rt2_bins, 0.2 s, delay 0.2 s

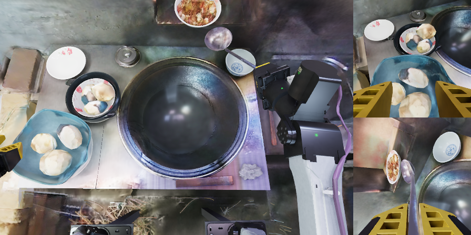R 437 -252 326, 86 5 -50, -45 -36 -81, 8. L 270 399 274, 76 -31 -58, -38 -93 0, 44. Camera 152 -11 789, 33 -3 -94, -2 -100 2

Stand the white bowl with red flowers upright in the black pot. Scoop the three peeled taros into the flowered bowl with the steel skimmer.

0 133 119 110 133 136 117 255 128 128 128 128 128 128 135
